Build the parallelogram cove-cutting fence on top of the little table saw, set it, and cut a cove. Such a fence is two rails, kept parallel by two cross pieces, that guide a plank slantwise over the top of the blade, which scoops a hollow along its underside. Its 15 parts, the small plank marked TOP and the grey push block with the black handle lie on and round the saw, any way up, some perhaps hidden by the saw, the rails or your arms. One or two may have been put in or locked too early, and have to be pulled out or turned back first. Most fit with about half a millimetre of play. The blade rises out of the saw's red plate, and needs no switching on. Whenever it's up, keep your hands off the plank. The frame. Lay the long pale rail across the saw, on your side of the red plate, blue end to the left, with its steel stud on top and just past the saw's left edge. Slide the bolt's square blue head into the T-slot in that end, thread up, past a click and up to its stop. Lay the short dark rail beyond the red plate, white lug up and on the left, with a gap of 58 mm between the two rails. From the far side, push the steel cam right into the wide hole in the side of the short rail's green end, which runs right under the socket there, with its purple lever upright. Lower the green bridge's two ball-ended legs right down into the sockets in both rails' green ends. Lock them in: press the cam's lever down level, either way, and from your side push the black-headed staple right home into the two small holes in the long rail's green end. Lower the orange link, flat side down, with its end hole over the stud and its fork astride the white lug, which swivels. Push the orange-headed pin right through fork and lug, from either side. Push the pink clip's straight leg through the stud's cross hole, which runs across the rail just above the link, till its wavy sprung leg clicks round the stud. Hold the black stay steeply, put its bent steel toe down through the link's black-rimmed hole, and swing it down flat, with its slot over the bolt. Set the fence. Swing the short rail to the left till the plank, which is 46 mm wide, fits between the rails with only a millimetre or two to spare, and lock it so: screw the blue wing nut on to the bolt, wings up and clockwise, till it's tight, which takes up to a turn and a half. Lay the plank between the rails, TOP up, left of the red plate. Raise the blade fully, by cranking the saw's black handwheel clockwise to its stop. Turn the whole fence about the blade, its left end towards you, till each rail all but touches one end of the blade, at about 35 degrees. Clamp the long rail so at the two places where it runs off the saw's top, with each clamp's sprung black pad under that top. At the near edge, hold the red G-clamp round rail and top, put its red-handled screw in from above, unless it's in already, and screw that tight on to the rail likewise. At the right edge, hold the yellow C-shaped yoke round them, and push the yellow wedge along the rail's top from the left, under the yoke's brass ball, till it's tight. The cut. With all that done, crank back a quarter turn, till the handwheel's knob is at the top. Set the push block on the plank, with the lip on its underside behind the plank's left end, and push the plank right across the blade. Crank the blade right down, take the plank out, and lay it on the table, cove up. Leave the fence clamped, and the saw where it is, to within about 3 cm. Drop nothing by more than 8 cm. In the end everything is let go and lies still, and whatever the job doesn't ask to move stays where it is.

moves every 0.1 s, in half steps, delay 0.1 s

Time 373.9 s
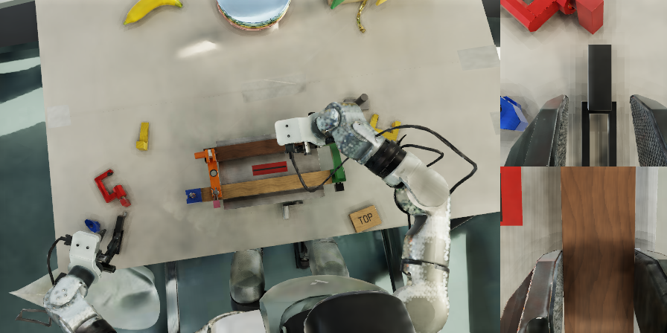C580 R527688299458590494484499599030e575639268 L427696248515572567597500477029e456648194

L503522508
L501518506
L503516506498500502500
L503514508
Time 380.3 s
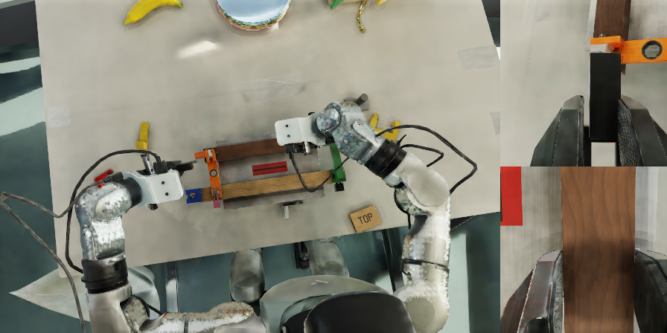C580 R527688299458590494484499599030e575639268 L472663281554569548520544413014e453640215

L556488502514550540490e505478533
L550486499516548540490e505474531
L543488495516546542490e505472527
L537488492515546544490e507470525
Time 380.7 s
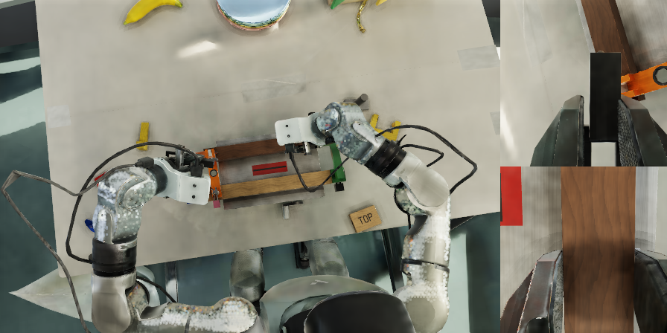C580 R527688299458590494484499599030e575639268 L482660283551576540483554418014e454636222

L531488491515544544490e508470523
L523488492515540544490e508468519
L517490492513536544490e508468515
L511488491513534544490e509468513
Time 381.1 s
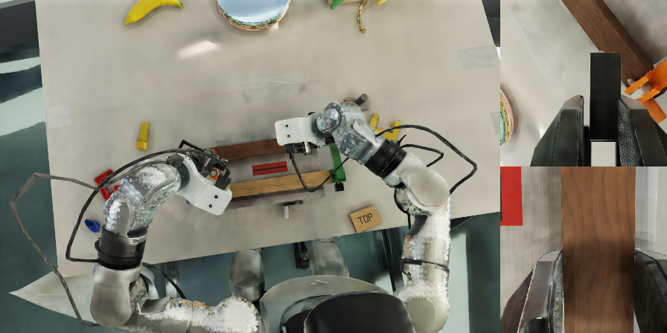C580 R527688299458590494484499599030e575639268 L487656282540584537448554434014e455631226

L505490488513532544490e509468509
L501490490513530544490e508468505
L497488492513526544490e508468503
L493488493512524541490e508470501
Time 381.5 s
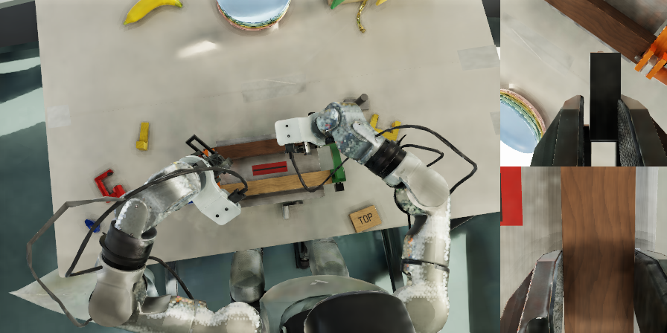C580 R527688299458590494484499599030e575639268 L489652281525589539423543452014e457625227

L489488493512522539490e508472499
L487488493510520537490e506474497
L485488492510516535490e507476495
L485488494509514533490e507478495
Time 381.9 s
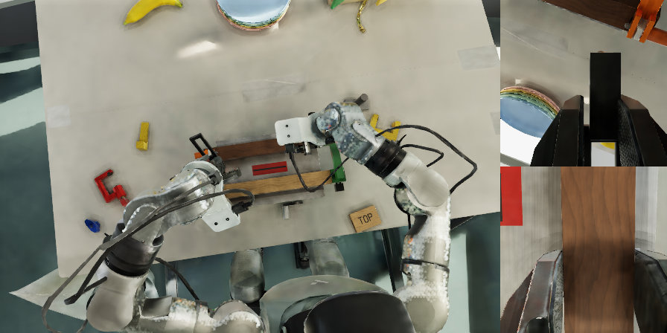C580 R527688299458590494484499599030e575639268 L488649280510589544409527467014e458620227

L485488494509512531490e507480495
L486488497507510529490e507482495
L486490497505508525490e505484494
L486490497506506521490e505486494
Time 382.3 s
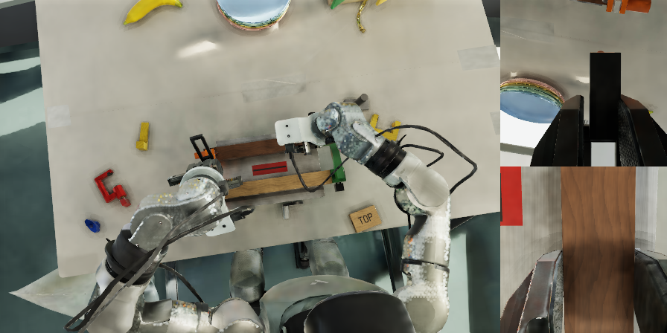C580 R527688299458590494484499599030e575639268 L485645280498587549404512476014e459617226

L488492497504506519490e502490496
L490492497504504515490e502492496
L492492499503504510490e502492498
L496494500503502508490e502494498
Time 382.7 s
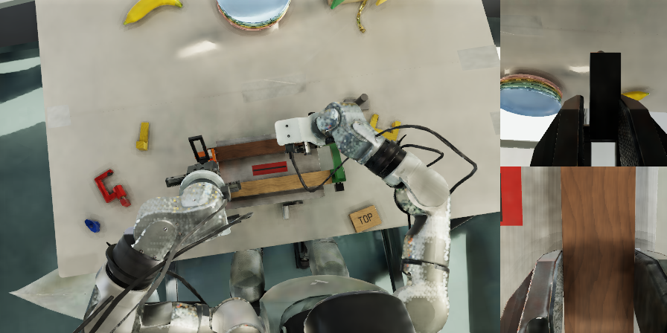C580 R527688299458590494484499599030e575639268 L484644279492585552402503480014e460615226

L498496500e502496500
L498498502
L500496502
L500496502
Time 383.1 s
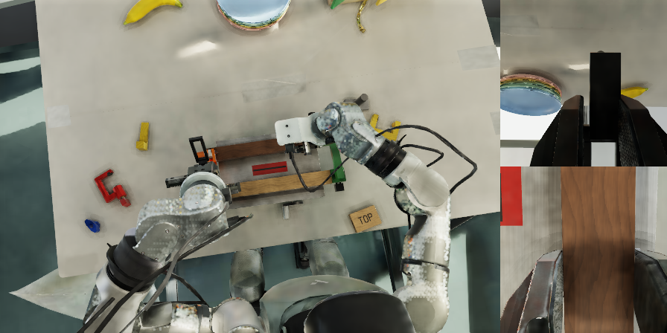C580 R527688299458590494484499599030e575639268 L483644279490585552402500481014e460615225

L500496502
hold
hold
L500530502
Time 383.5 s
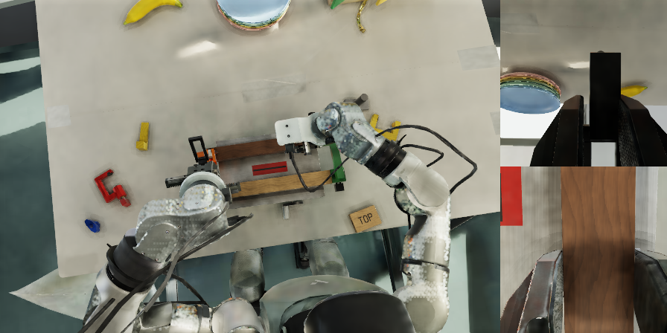C580 R527688299458590494484499599030e575639268 L483643279490584553402500481014e460615225

L500560502
L502572500
L502572500
L502570502
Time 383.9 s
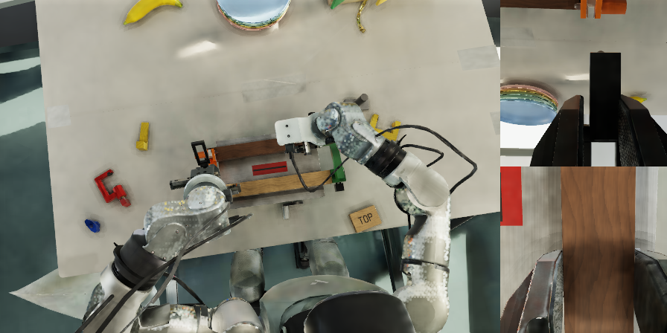C580 R527688299458590494484499599030e575639268 L483653279489585552402500480014e459617224

L502566502
L502542502
L502534502
L500532502
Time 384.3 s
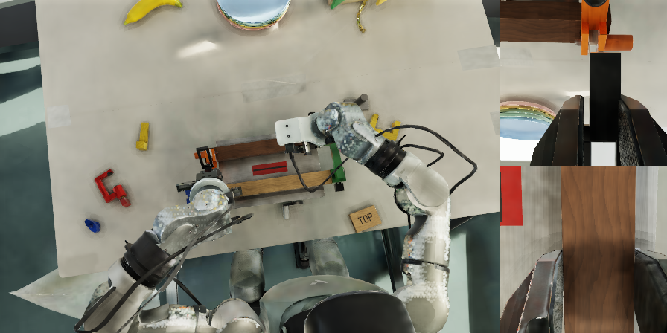C580 R527688299458590494484499599030e575639268 L483663279489585552402500480014e458620224

L500536502
L502528502
L502524500
L502520500
